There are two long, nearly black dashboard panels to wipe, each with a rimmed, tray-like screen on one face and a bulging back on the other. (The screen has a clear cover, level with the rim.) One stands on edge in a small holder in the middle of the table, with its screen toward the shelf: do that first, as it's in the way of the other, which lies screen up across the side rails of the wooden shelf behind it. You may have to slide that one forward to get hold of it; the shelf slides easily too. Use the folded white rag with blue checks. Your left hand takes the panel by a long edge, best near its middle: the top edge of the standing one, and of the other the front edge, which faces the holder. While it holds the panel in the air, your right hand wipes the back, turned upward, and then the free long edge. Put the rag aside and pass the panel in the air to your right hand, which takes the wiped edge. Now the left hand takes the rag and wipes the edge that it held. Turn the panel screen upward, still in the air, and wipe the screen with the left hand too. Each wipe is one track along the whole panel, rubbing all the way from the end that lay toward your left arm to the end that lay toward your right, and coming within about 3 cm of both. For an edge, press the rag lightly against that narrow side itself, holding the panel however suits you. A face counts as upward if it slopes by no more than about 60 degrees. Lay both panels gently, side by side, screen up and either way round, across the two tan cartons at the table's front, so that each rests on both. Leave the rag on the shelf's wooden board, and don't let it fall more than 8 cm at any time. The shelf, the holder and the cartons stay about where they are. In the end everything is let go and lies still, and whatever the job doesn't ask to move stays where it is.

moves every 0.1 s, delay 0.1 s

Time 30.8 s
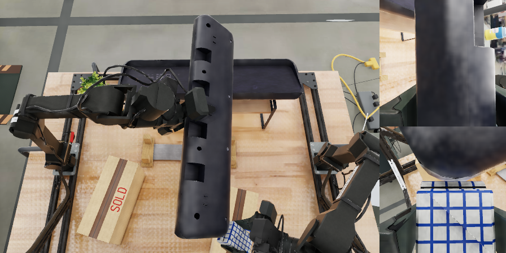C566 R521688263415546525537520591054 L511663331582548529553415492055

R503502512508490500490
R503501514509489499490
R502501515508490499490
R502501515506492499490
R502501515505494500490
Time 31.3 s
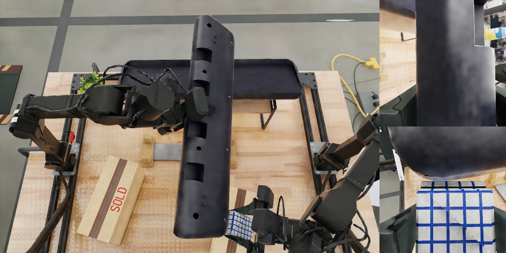C566 R522688270412544517521506598054 L511663331582548529553415492055

R502500515505495500490
R502500516502497500490
R501500517
R501500517
R501500517500501500490
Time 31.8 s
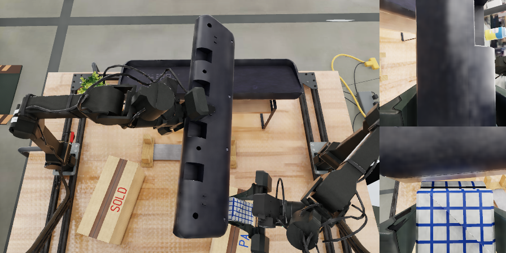C566 R523688279411544514516502599054 L511663331582548529553415492055

R502500517
R502500518
R501500517499501500490
R501500517
R502500517
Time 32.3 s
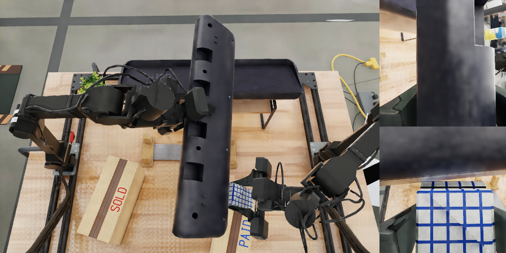C566 R524688288411544515518503598054 L510663331583548529553415492055

R502500517
R501500517499501500490
R501501516
R502501517
R502499517
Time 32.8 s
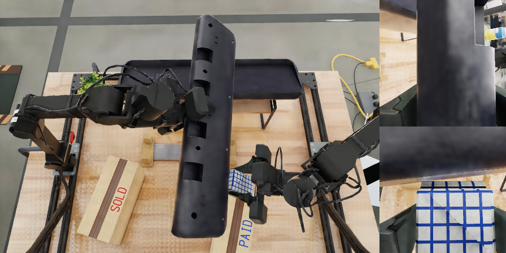C566 R524688296412544515519505598054 L510663331583548529553415492055

R501500517499501500490
R501500517
R502500517
R502500517
R501500517499500500490
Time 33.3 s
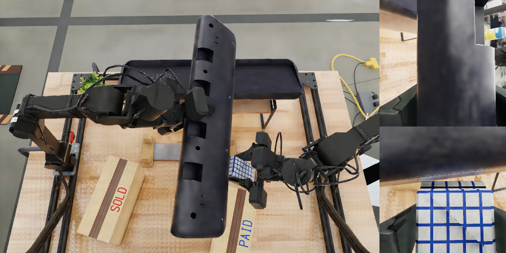C566 R525688304412544516520505598054 L510663331583548529553415492055

R501501517
R502500517
R502500517
R501500517
R501501517
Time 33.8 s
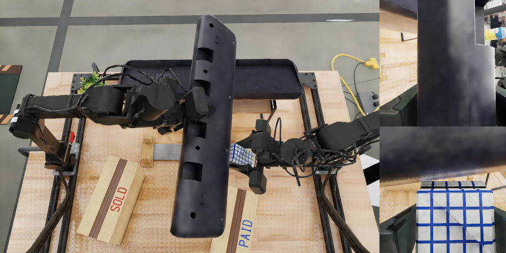C566 R526688313412545515521507598054 L510663331582548529553415492055

R502499517
R502499517
R501500516
R501500517
R501500516
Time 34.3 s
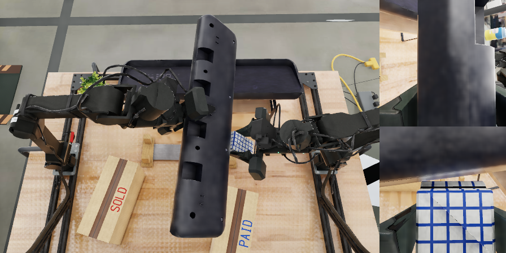C566 R526688322412545515520507598054 L510663331582548529553415492055

R501499516
R501500512
R501500510
R501500506
R500499504
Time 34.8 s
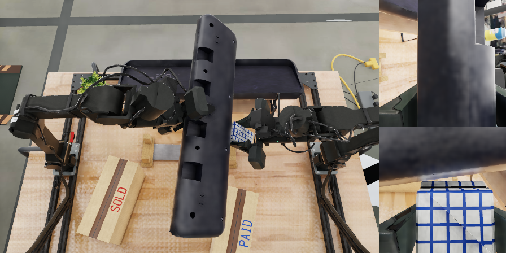C566 R527688328412546515520507598054 L510663331582548530553415492055

hold
hold
hold
hold
R499498500502500500490
R499498500505499500490
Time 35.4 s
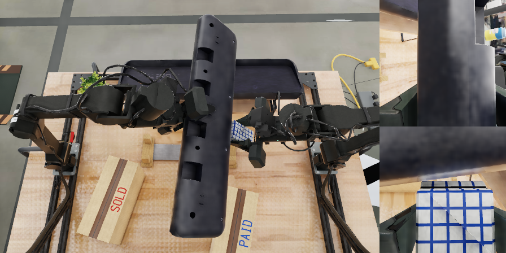C566 R527688329412546515520507598054 L510663331582548529553415492055

R500500503504499500490
R501500506
R501500510
R501499512
R502499515
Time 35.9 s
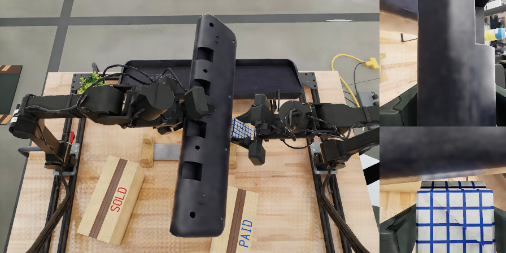C566 R527688331412545516519503598054 L510663331582548530552415492055

R502499517
R502500518
R503501517
R502500517
R502499518
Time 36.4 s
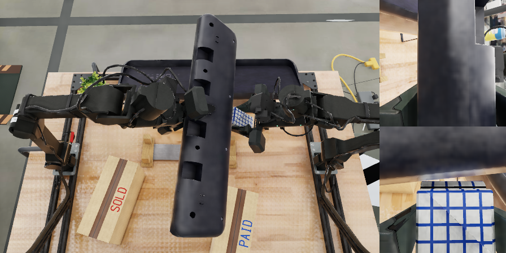C566 R528687341412545516519503598054 L510663331583548530552415492055

R502499518
R502500517
R502499518
R501500518
R501498518
